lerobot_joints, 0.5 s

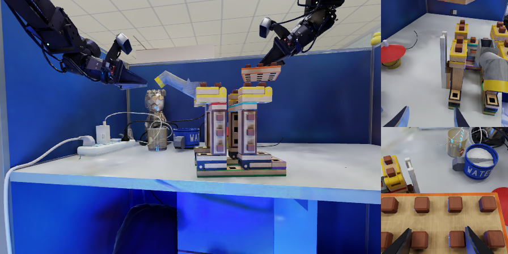R joints -8 121 133 -83 -54 -71, 467 -229 274, 29 77 -57, 94 -33 3, 46. L joints -5 107 84 -21 68 44, 434 111 228, 19 -95 -26, -98 -19 0, 37. Camera -54 -23 124, 100 1 -4, 1 -100 -1
{"right_j1.pos": -8.0, "right_j2.pos": 121.1, "right_j3.pos": 133.0, "right_j4.pos": -82.6, "right_j5.pos": -53.6, "right_j6.pos": -71.1, "right_grip.pos": 52, "left_j1.pos": -5.3, "left_j2.pos": 107.4, "left_j3.pos": 84.3, "left_j4.pos": -21.2, "left_j5.pos": 67.9, "left_j6.pos": 44.2, "left_grip.pos": 43}

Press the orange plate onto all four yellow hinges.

{"right_j1.pos": -1.9, "right_j2.pos": 119.4, "right_j3.pos": 133.4, "right_j4.pos": -90.8, "right_j5.pos": -54.7, "right_j6.pos": -77.2, "right_grip.pos": 35, "left_j1.pos": -5.3, "left_j2.pos": 107.4, "left_j3.pos": 84.3, "left_j4.pos": -21.2, "left_j5.pos": 67.9, "left_j6.pos": 44.2, "left_grip.pos": 44}
